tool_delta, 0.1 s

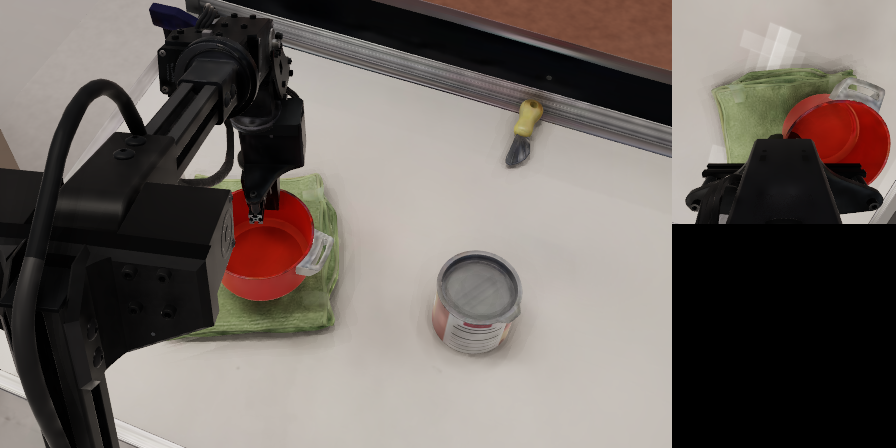R -59 526 385, 2 100 -6, -4 -6 -100, 4. Camera 606, 0 83 56, 100 0 0

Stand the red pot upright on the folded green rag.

R485476511500497507496
